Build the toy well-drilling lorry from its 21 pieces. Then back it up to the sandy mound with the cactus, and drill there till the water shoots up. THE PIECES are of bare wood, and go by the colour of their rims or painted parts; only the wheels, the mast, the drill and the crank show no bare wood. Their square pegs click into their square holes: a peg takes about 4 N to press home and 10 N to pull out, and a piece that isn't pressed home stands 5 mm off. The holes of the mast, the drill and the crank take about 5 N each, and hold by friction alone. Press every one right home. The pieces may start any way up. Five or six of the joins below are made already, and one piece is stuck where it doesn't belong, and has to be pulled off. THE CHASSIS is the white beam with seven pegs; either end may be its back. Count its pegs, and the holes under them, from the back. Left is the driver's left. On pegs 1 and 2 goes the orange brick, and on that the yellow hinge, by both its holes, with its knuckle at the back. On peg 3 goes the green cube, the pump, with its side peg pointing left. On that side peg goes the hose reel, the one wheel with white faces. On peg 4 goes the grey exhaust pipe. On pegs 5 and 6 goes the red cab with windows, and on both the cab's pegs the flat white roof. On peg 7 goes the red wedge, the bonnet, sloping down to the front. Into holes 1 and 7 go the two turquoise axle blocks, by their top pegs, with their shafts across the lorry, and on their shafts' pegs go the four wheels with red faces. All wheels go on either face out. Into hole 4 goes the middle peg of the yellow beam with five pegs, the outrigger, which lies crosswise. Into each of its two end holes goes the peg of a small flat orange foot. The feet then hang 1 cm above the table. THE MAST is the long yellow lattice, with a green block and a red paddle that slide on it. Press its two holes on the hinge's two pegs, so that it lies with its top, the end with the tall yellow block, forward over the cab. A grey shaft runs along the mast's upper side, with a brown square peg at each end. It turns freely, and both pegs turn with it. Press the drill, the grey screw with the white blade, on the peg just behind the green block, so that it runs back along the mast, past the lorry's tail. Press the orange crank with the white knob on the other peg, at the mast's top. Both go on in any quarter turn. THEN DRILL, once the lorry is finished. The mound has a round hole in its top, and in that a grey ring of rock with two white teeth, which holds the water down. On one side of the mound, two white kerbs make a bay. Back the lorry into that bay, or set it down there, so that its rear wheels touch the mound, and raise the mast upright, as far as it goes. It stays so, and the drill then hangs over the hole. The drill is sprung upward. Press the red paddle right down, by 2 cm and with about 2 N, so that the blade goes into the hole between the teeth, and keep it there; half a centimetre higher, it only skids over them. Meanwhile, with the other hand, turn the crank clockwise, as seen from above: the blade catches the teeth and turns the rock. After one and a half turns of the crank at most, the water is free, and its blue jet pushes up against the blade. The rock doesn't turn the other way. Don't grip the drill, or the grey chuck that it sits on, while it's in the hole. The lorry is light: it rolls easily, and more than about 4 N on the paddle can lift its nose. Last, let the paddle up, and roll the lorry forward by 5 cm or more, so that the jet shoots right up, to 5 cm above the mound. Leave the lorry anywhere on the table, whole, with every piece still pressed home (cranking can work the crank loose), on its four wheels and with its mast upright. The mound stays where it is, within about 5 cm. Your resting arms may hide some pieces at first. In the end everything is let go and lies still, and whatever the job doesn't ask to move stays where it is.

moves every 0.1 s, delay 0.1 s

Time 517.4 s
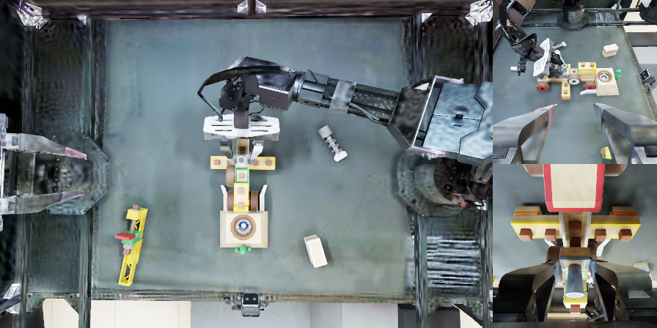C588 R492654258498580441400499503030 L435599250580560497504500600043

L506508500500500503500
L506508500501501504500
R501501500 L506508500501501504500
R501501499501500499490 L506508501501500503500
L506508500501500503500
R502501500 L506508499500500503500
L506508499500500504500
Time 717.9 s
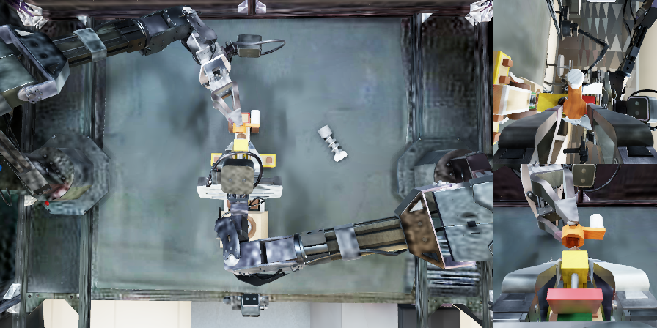C588 R492635264501547588400500502027 L492631273547508412492600505024

R501502501 L505504499
L502501500
R501502500 L501501500
R500502501 L500499500
R501502501 L499499500
hold
R501502501
hold
R501502501
hold
R501502501
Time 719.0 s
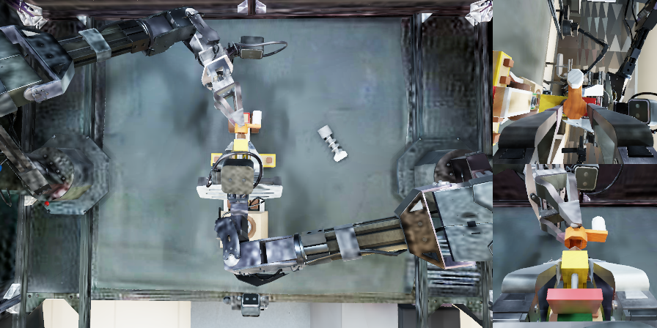C588 R492635264501547588400500502027 L493632273546507412491600504024

hold
R501502501
hold
R501502501
hold
R500502501
R501502501
R501502501 L500500499501500499490
R501502501 L500500497
L500500496
L500499495
R501501502 L498500495
L496501495
L498502496
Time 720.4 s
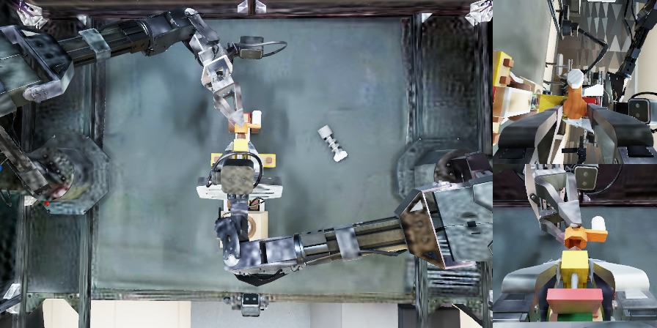C588 R492635264501547588400500502027 L492632272547507412491600504024

L500504496
R501501502 L502504496
R501502503 L504502496
R500502501 L505500497
R501501502 L505497496
R501502502 L502496496
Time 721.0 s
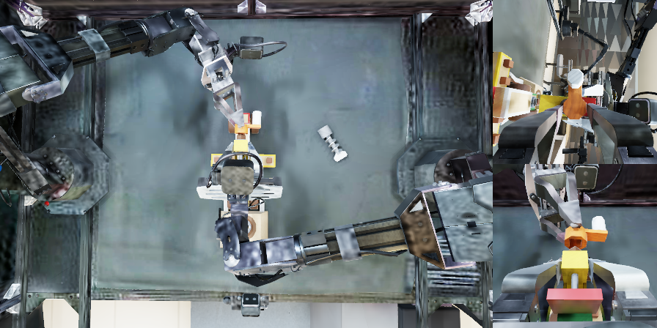C588 R492635264501547588400500502027 L493632272547507412492600504024

R501502502 L499496497
R501501502 L497496496
R500501502 L495498496
R501502502 L495501497
R501501502 L496503497
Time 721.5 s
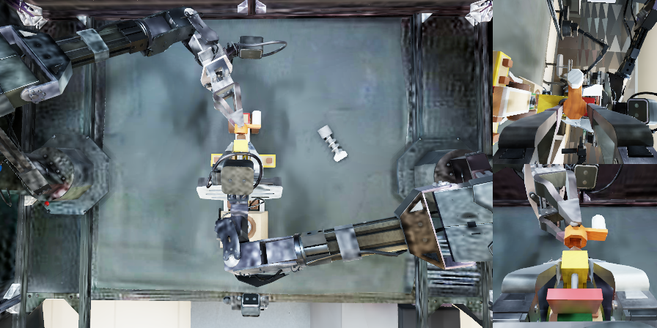C588 R492635264501547588400500502027 L492631272547507412491600504024

R501502502 L498505496
R501501502 L500506497
R501502502 L501504495
R501501502 L501501494
R501501504 L502501494
R501501504 L501502493
R501501506 L501502492
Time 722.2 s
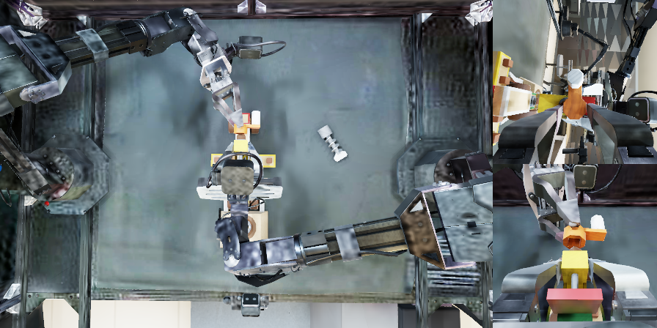C588 R492635264501547588400500502027 L492631272547507412492600504024

R501500507 L501500491501501501490
R501500507 L500501491
R500499507 L500501491
R501500507 L500501491
R500499507 L500501491
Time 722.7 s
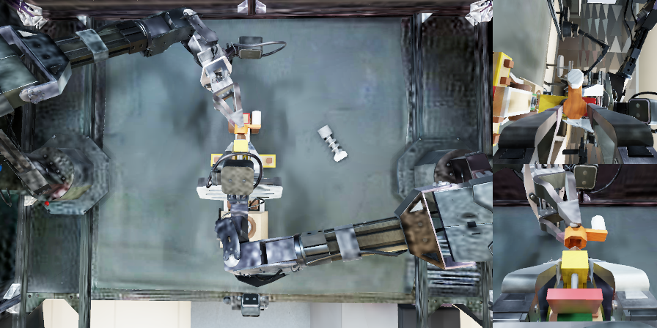C588 R492635264501548588400500502027 L492632272548508412492600504024

R501500506 L500500491
R501499507 L500500491
R501500507 L500501491
R501500507 L500500491
R500500507 L500501491
R501500506 L500501491
R500500507 L500501491
R500499507 L500500491
R501500507 L500500491
R501500507 L500501491
R501500507 L500500492
R501500507 L500500491
R501500507 L500501491
R501500507 L500500492
R500499507 L500500493
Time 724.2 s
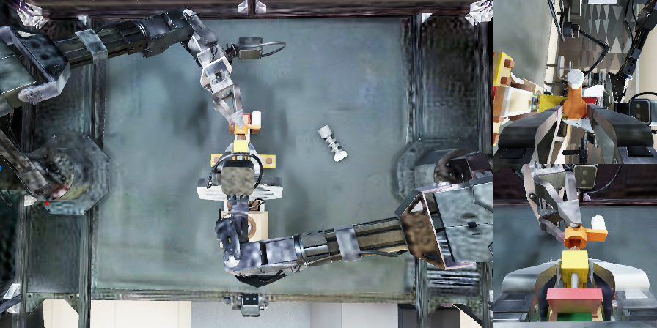C588 R492635264501548588400500501027 L492632272548508413491600505024

R501499507 L500500493
R500499507 L500499493
R501500507 L500500493
R501500507 L500500493
R500499507 L500500492
R500499507 L500500493
R501500508 L500500493
R501500508 L500500493
R501500504 L500500501
R500500501 L500500510
R501500502 L500500509
R501500502 L501502508
L501505508499499511490
R500499502 L501507508498498523490
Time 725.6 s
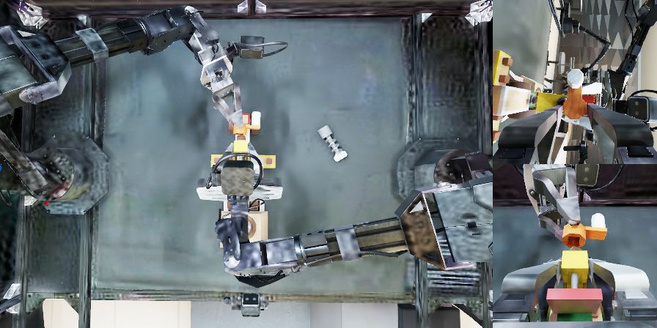C588 R492635264501548588400500501027 L492631272545510411489599505024

R500500502 L501506508499498529490
R500499502 L501506507500499530490
R500499502 L501503506501499530490
R500500502 L501502506502499530490
R500500502 L500502506501499530490
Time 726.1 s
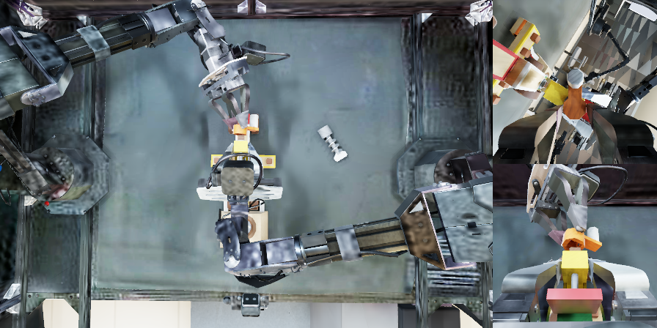C588 R492635264501548588400500501027 L492633272537526411445584502024

R501500502 L500502506501499529490
R501500502 L500502506500500518490
R500500502 L501504506500500508490
R500499503 L501504506
R501500502 L501504506
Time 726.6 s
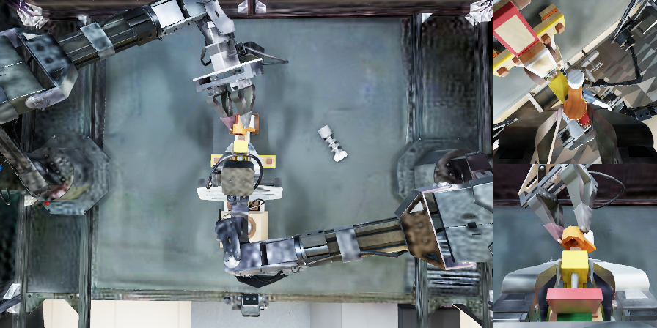C588 R492635264501548588400500501027 L492633272527537411423564504024

R500500502 L502504506
R500499502 L501504506
R500500502 L501504506
R501500502 L501503506
R500501502 L501503506
R501501502 L501503506
R500501502 L501503506
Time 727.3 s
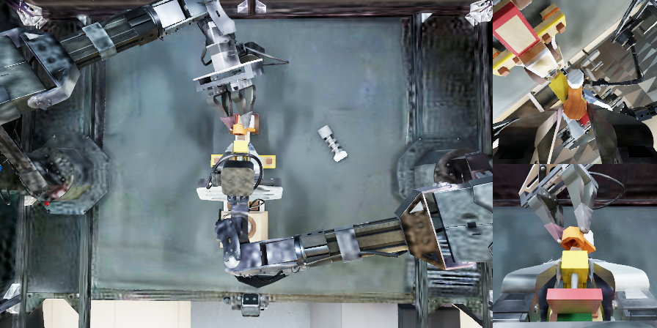C588 R492635264501548588400500501027 L492633272526537411423564504024

R501501502 L501502505
R501500502 L501502505
R501501502 L501502506
R500500502 L501502506
R501500502 L501501506
R501500502 L501501505
R500499502 L501501505
R500500502 L500500506
R500500502 L501501510
R500500502 L501501513
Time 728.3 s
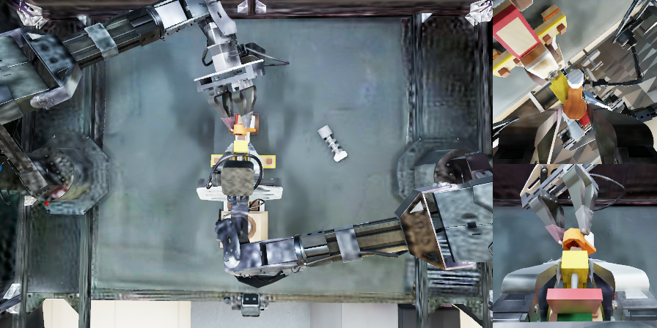C588 R492635264501548588400500501027 L492634272526537411423563504024

R500500502 L501501512
R500500502 L501501511
R500500502 L500501510
R500500502 L500500510500497500490
R500500502 L500500510500497500490
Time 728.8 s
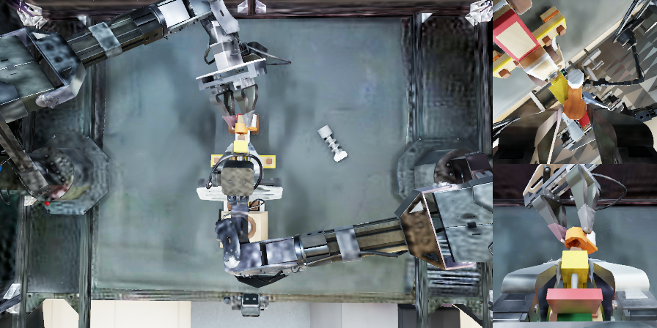C588 R492635264501548588400500501027 L493634273525537410423563505024

R500501502 L500500509
R500500503 L499500509
R501500502 L499500509
R500500502 L500500509
R501500502 L499500509
R500499502 L499501509
L499500509
R500500503 L499501509
R500500502 L499500509
R501500502 L499501509
R501500502 L500501505
R500500502 L500500503
R500499502 L500501502
L501500502
R500500502 L501500502
R500500502 L500501503
R500500502 L500501502
L500500502
L501501502
R500499502
R500499502 L500500502
R500499502 L501500502
R500500501 L501501502
R500500502
R500499502 L500500502
R501500502 L500501502
R501500502 L500500502500499490490
R501500502 L500500501500499481490
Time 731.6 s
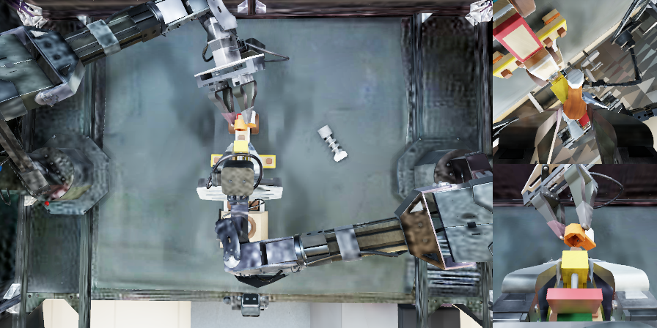C588 R492635264501548588400500501026 L493634274527536411424565504024

R501500502 L500499501500498476490
R500500502 L499496500500498475490
L498493499500498474490
R500499502 L498492499500498474490
L498493499501498474490
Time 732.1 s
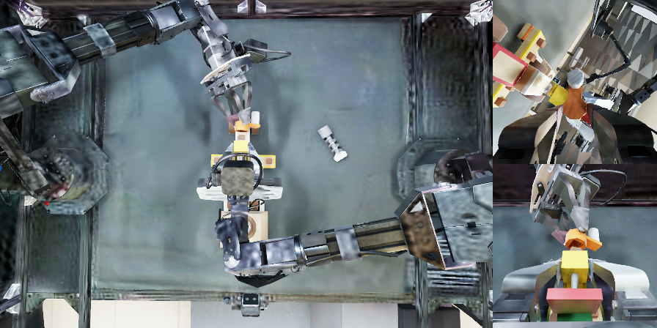C588 R492635264501548588400500502026 L493635274538524411451587502024

L498493500501498474490
R500500502 L498493501500498483490
L498493501500498492490
R500500502 L497495500
L498495500
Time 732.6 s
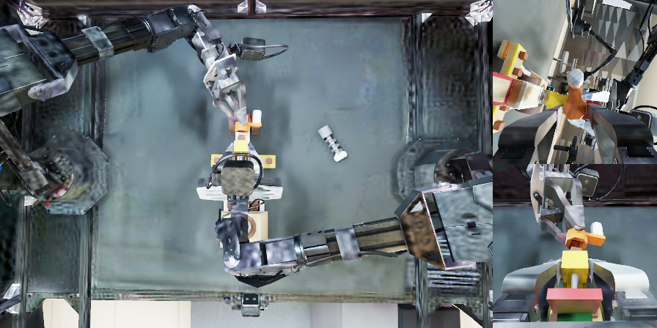C588 R492635264501548588400500502026 L493635274545513412475597502024

R500500502 L498495501
R500500502 L498495501
R500500502 L498496501
R500500502 L498495500
L498495500
L498496500
L499495501
L499496501
R500500502 L499496501
R500500502 L499496501
R501500502 L499496501
R500500502 L499496501
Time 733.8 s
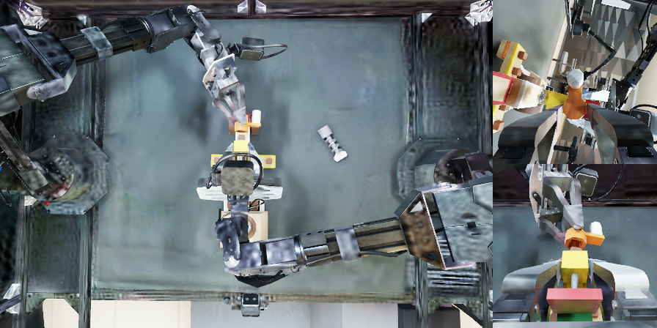C588 R492635264501548588400500502026 L493634274545513412475597502024

L499497500
R500500502 L499499499
R500499502
R500500502
R500499502
R500500502
hold
R500499502
R500500502
R500500502
R500500502
R500500502 L501501498500500501490
L501501498
R500500502 L501500498
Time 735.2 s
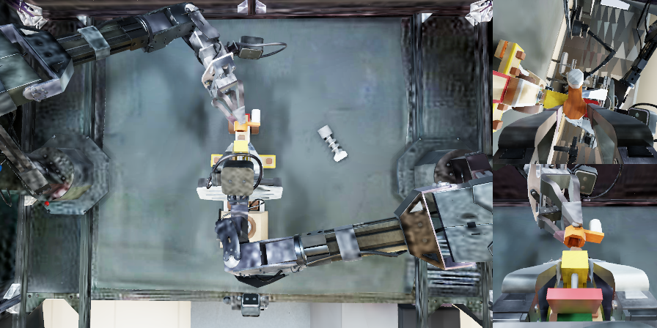C588 R492635264501548588400500502026 L492634274546513412476597502024

R500500502
R500500502 L501500498
L500501498
R500500502 L500501497
L500500497
L500500498
R500500502 L500500497
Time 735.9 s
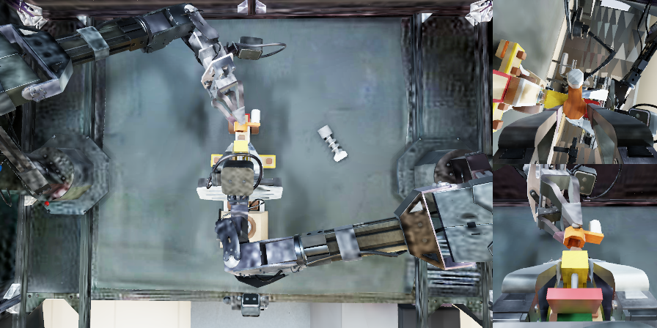C588 R492635264501548588400500502026 L492634274546513412476597502024

L501500497
R500500502 L501500498
R500500502 L501499498
R500500502 L501500498
L501500498
R500500502
R500499502 L501500498
L501499498
L501499498
R500500502
hold
R500500502
R500499502
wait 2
R500500502
hold
R500500502
R500500502 L500500499500500501490
L501500498
L501500497
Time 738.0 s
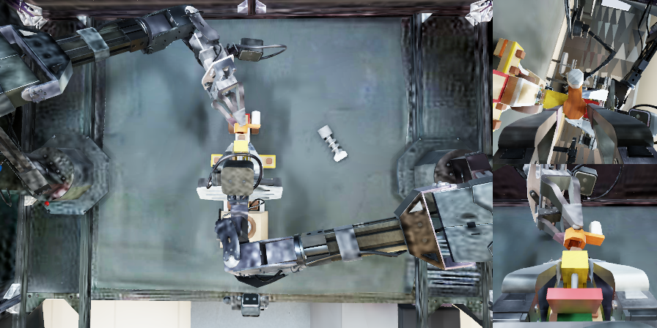C588 R492635264501548588400500502026 L493634273546513412475597501024

L500501496
L500501496
L499501495
L500500495
R500499502 L500501495
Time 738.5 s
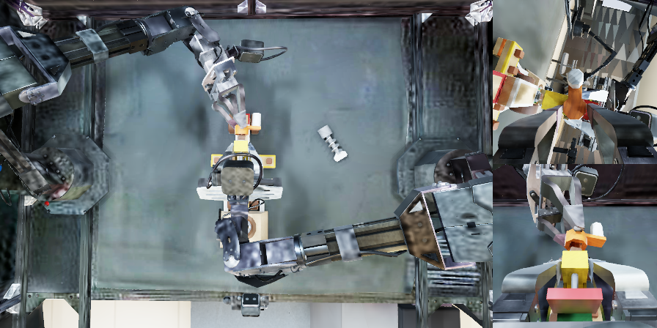C588 R492635264501548588400500502026 L493633272546514412474597502024

R500499504500501501490 L499502493500502500490
R500498506501501501490 L499501492
R501498508 L499502490500503500490
R501497511502502500490 L499502488500504501490
R501497510 L499502488500504501490
R501498510 L499502488500504501490
R500498509 L499502489500504501490
R500498510 L499502489500504500490
R500497510 L499502489500504500490
R501498510 L499502488500504500490
R500498510 L499502489500504500490
R500498510 L499502489500504501490
R500497510 L499502488500504501490
R501497510 L499502488500504501490
R500498510 L499502488500504500490
R500497510 L499503489500504501490
R500497510 L499502489500504500490
R501497510 L499502489500504500490
R500498510 L499502489500504500490
R501497511 L499502489500504500490
R501497510 L499502489500504500490
R500498509 L499502490500503500490
R500498508 L499503491500503500490
R501499508 L498503490500503500490
R501499507 L499504491500503500490
R500498508 L499505491500503500490
R500498508 L499505490500503501490
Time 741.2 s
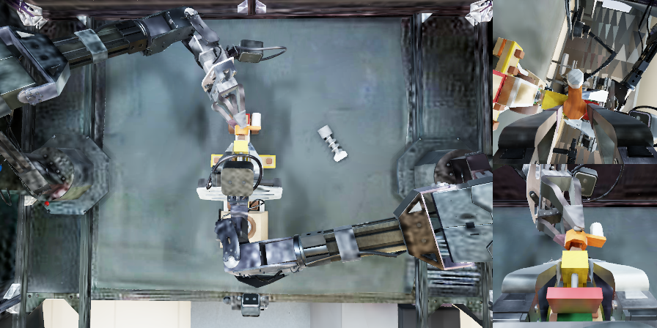C588 R492635264502547588400500502026 L493633272547514413474597502024

R500498508 L499506490500503501490
R500499508 L499507490500503501490
R500497508 L499508491500503501490
R501498508 L499509491500503501490
R500498508 L499508491500503501490
R500498508 L499508490499503501490
R500498508 L499507491499503501490
R500498508 L499508491499503501490
R500497507 L499508490499503501490
R500498508 L499508491499503501490
R500498508 L499508491500503501490
R500498508 L499507491499503501490
R500498508 L499508491499503502490
R500497508 L499508491500503501490
R500497508 L499508490499503502490
R500497508 L499508491499503502490
R500499507 L499508490499503501490
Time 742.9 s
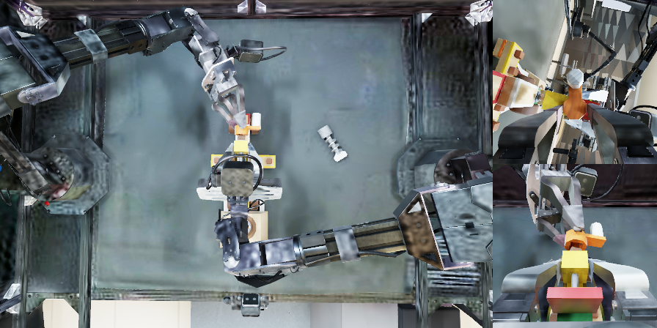C588 R492635264502547588400500502026 L493633272547514413475597502024

R500497508 L499508490499503502490
R500498508 L499508491499503502490
R500499505500501501490 L499505500499503502490
R500500501499501500490 L499502509499504501490
L499504508500504501490
R501500502 L500508507
L500511504
L500511501
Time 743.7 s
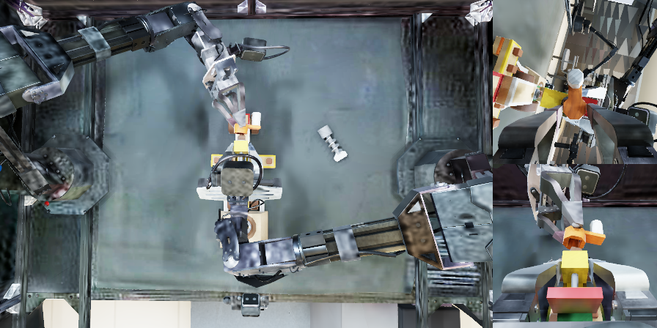C588 R492635264502547588400500502027 L492633272543514411475597503024

L500510500
L500508501
L500508501
L499508502
R500499502 L499508502
L499508501
L500508501
L499508502
L500508502
L500508502
L500508502
L500508502
L499508502
L499508502
L499508502
L500512503499499502490
L501516504498499502490
L501515504
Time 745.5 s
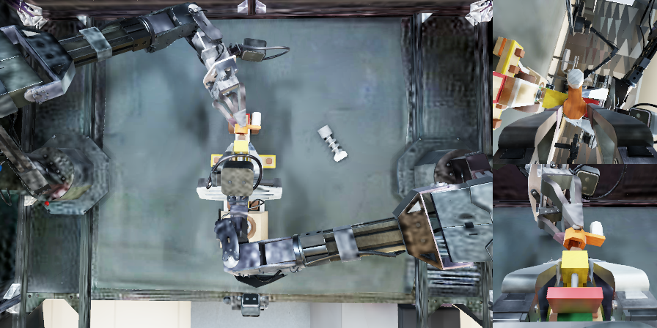C588 R492635264502547588400500502026 L493634273543514411475597503024

R500499502 L500511503
L500507503
L500506502
L500506502
L500506502
L499506501
L500505501
R500498502 L500506502
R501500502 L499506501
L499505501
L500505501
R500499502 L500506502
L500505502
L500505502
L499505501
L500504501
L500505501
L500504502
L500505502
L500504502
L499504502
L500504502
L500503502
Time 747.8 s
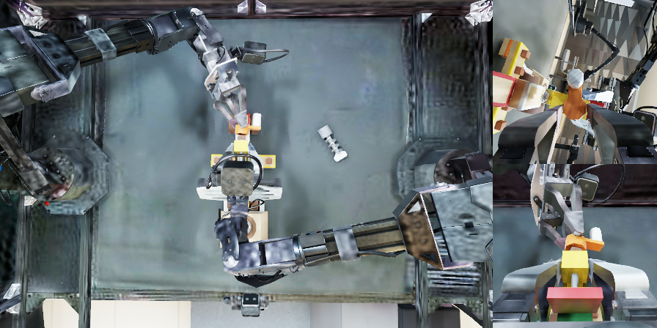C588 R492635264502547588400500502026 L493636273543514411474596502024

L500502501
L499503501
L500502502
L499502501
L499503501
L499502502
L500502501
L500502502
L500503501
L499503502
L499502501
L500499502
L500496504501499500490
R500499502 L500496504
R500500502 L500497504
L500496503
L500496502
R500499502 L500495501
R500499502 L500495502
R500499502 L499494501
L499495501
L499495501
R500499502 L499494501
L499494501
L500495501
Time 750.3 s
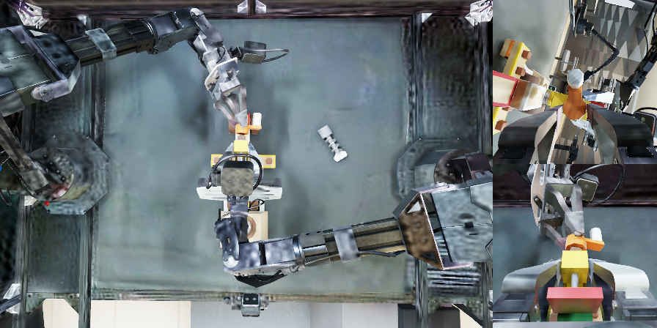C588 R492635264502547588400500502026 L493636273544514411473596502024

L500496501
L499496501
L499496501
L499496501
L499496501
L499497501
R500499502 L500498501
L499496501
R500499502 L499497501
R500499502 L500496501
L499497501
L499496501
L499496501
R500499502 L499497501
R500499502 L499496501
L499496501
L499497501
L499497501
R500499502 L500496500
L500494501500499499490
L499494501
R500499502 L499495500
L500496500
L500497500
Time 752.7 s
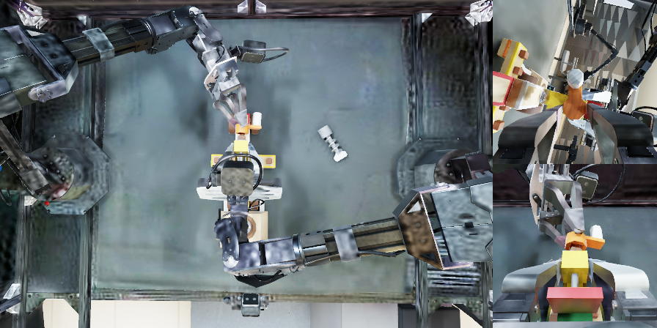C588 R492635264502547588400500502026 L493635273544514411474596502024

L499497500
R500499502 L499496501
L499496500
R500499502 L499496501
R500500502 L499497501
L499497500
L499496501
R500499502 L499497501
L499496500
L500497500
hold
R500499502
hold
R500498502
hold
L500500504
L499500507501500501490
L500501507
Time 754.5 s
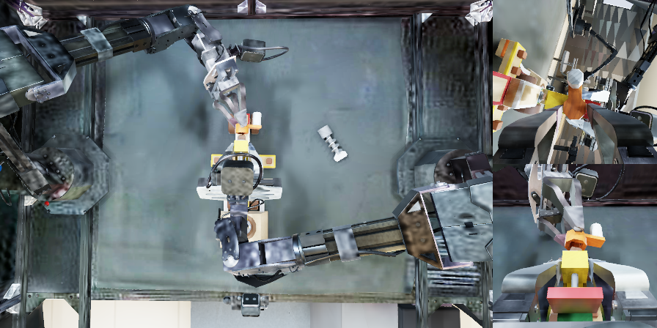C588 R492635264502547588400500503027 L493634273545514412474597502024

L501501504
L502501501
L502501499
L502501498
L501502499
L501502499
L501501499
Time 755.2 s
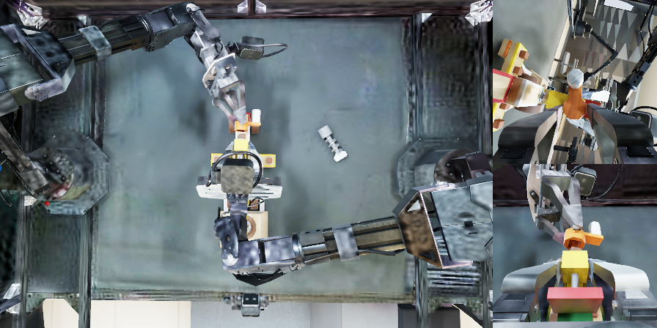C588 R492635264503548588400500503027 L493634274545515412473596502024

L502502498
L501501497
L501501498
L501501498
L501501497
L501501497
L501501498
L501501497
L500501497
L501501497
L501501498
L501501497
L500501497
L501501498
L501501498
L501501498
L501501498
L501501498
L501502498
L502502499500501499490
L502502500
L501503499
L502502500
L501502500
L502503500
L501502499
L502503500
L502503500
L501502499
L501502500
L501502500
L502502500
L502503500
L502502500
L501503499
L502502500
L502502500
L501502500
L501502500
L502503500
L502503500
L501502500
L501502499
L501503498
L501503496
L501502495
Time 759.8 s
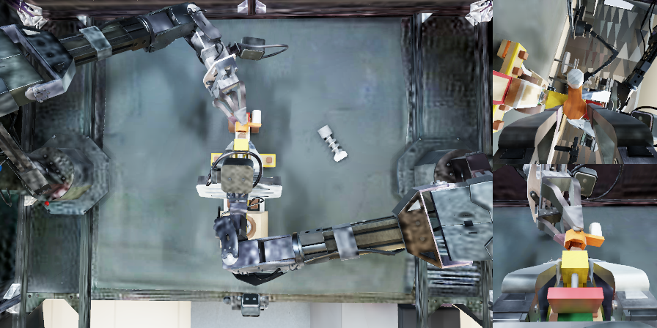C588 R492635265503548588400500503027 L493634274545515412474597503024

L501503494
L500503495
L500502495
L500500496
R500500502 L500500494
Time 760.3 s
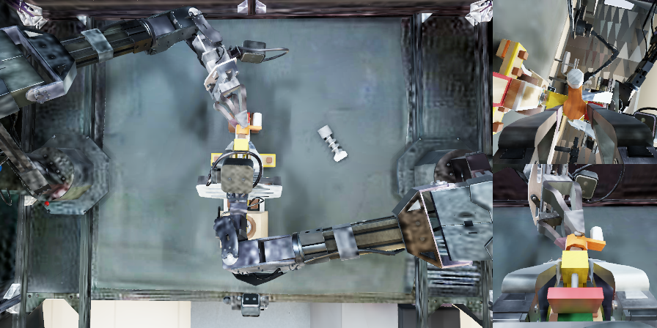C588 R492635265503548588400500503027 L493635272545515412474597503024

R500499505 L499500492
R500498507501501500490 L500500492500501500490
R501498509 L500500491500502500490
R501498508 L500500491
R500498508 L500501491
R500497508 L500500491
R500497508 L500500492
R500497508 L500500492
R500498508 L500501491
R501498508 L500500492
R500497508 L500501492
R501497508 L501501492
R501498508 L501501492
R500498508 L501502493
R500498508 L500501492
R500497508 L500501492
R501498508 L501500494
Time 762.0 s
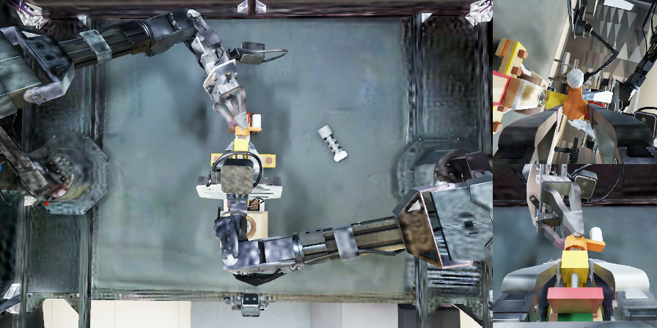C588 R492635264503548588400500503027 L493635272545515412474597503024

R501498509 L501501494
R500497508 L501501494
R501498508 L501501494
R501498508 L501501494
R501498508 L501501494
R500498509 L501501494
R501498509 L501501494
R501498508 L501501494
R501498508 L500501495
R500498508 L501501494
R500499508 L500501495
R500498508 L501501495
R500498508 L501501494
R500499507 L501501495
R500498508 L501501494
R500497507 L500501495
R500497507 L501501494
R500498507 L500501495
R500498507 L501501495
R500498508 L500501495
R500498508 L501501494
R501499507 L501501495
R500499507 L501501494
R500497511502502501490 L500501491500502501490
R501496514503502501490 L500501488500503501490
R501496516503502501490 L500502484500504501490
R501495515503502501490 L499503483500504501490
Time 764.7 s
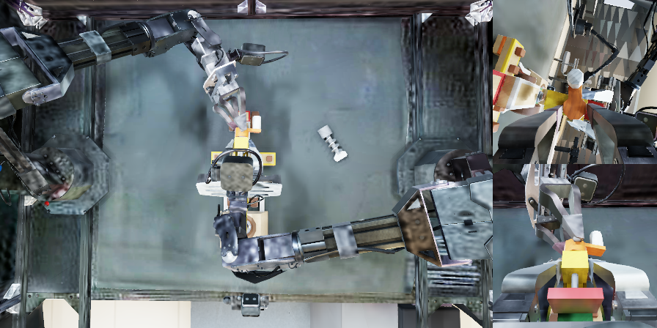C588 R492635265503547588400500503027 L493635271545515412474597503025

R500493518504503501490 L499503479500505501490
R500492520505503501490 L499504477500506501490
R501492523505504502490 L499504474500507501490
R500491526505504502490 L498504470500508502490
R501491526505504502490 L497503471501510502490
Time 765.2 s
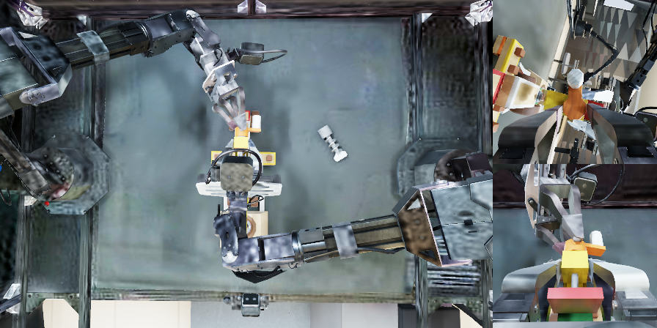C588 R492635266503547588400500503027 L493635271546515412475597503024

R501491526505504502490 L496502471503511502490
R501492526505504502490 L499502471502508502490
R502493526505505501490 L503504471501504502490
R502493526504505501490 L501507471498507502490
R501493526504505501490 L497509471495512501490
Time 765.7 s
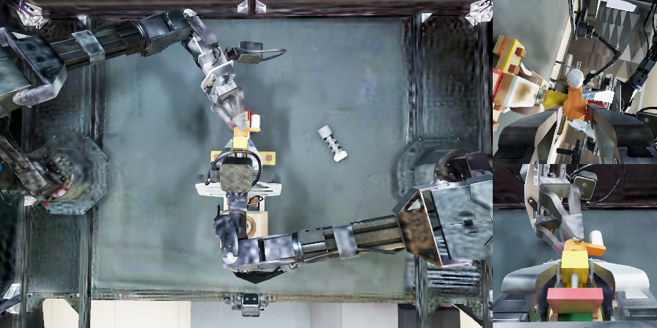C588 R492635266502546589400500503027 L492634271547517413474596505024

R501493526504504502490 L500509470495509501490
R502493526504505502490 L502509471497505502490
R502494526504505501490 L501508471499506503490
R502494526504505501490 L500506471501509503490
R501497516502503501490 L500505480501507502490
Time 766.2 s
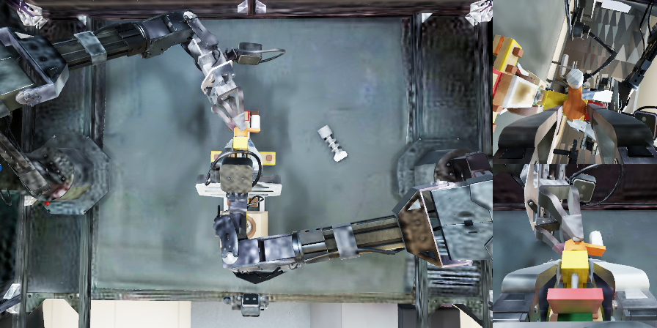C588 R492635266502546589400500502027 L492634271547514413475597502024

R501500504500501501490 L501505488501504502490
R501503499498501500490 L502504493500502501490
R501503492497500500490 L502504499500501501490
R501503494 L501503498
R501502495 L502502498
R501503494 L502502498
